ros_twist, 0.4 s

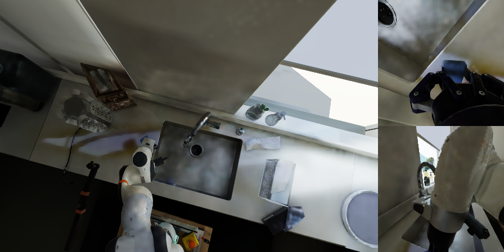R 480 252 61, 19 15 -97, -64 77 0, 51. Camera 449 -28 1356, 19 5 -98, 27 -96 0

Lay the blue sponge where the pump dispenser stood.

twist: {linear: {x: 0.245, y: -0.089, z: 0.011}, angular: {x: 0.00, y: 0.02, z: -0.62}}
gripper: {position: 0.011}
